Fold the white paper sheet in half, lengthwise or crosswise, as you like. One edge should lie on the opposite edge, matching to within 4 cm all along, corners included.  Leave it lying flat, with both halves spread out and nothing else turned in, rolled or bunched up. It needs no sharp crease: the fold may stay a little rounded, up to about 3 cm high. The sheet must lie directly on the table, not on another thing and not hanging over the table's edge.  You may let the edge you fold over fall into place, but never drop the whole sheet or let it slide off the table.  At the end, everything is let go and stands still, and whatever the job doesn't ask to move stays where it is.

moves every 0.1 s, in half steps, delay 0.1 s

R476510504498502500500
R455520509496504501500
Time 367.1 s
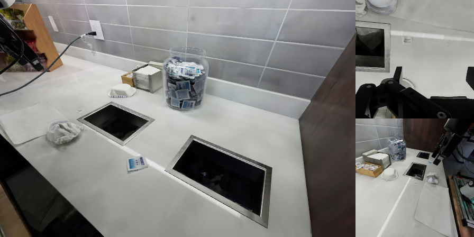C537 R371548377507596528409495540088e336454248

R429530514494506501492
R414538518493506504492
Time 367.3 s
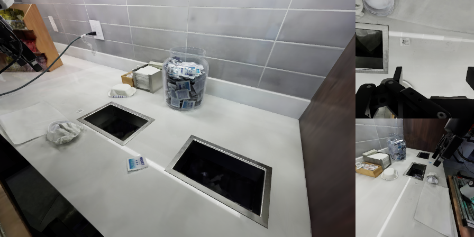C537 R368549377507596527409496541087e336454249

R406542522493508506494
R431530520495508505500
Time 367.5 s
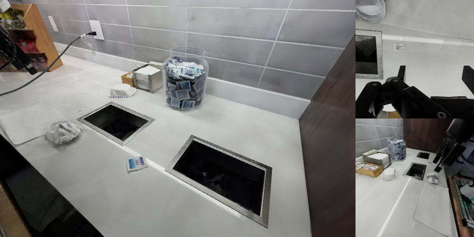C537 R362552378507597524409497541080e336453250

R432530523495508505494
R431530528495510505494
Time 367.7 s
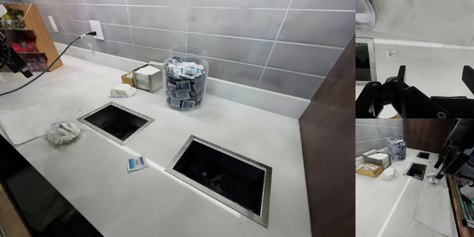C537 R356556378507597522410497543079e336452253

R417536531494510508495
R433528527496508507500
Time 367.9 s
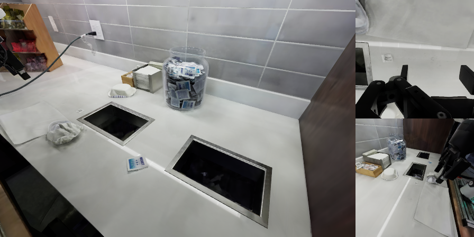C537 R352557379507598520410498544074e336452255

R429534528494508508493
R427538529494510508493
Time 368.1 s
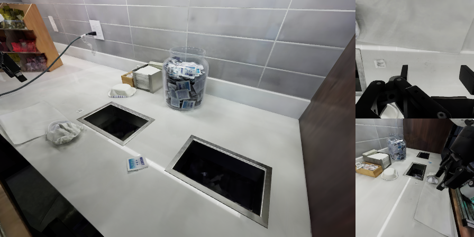C537 R346561380507598518411498546071e336451259

R417544529492512508495
R433534527494510508500
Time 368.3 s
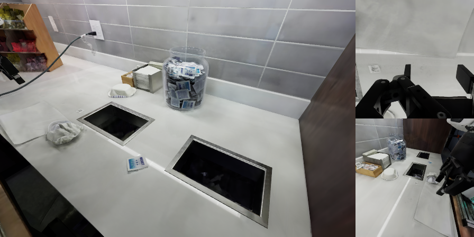C537 R342563381506598516412498547066e336450261

R435540527492510508491
R435546529491512506491
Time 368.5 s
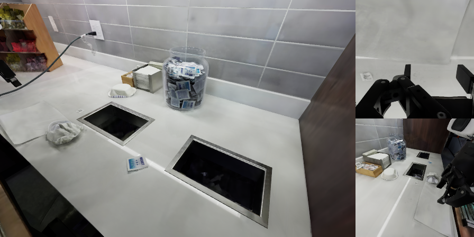C537 R336567382505599513413498549065e337449267

R429554528489512507492
R445544526491510504500
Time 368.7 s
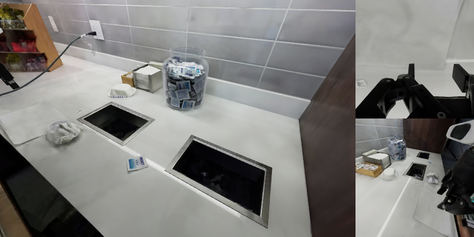C537 R332569382504599511414498551057e338449270

R451552527489510505489
R460554529489512505489
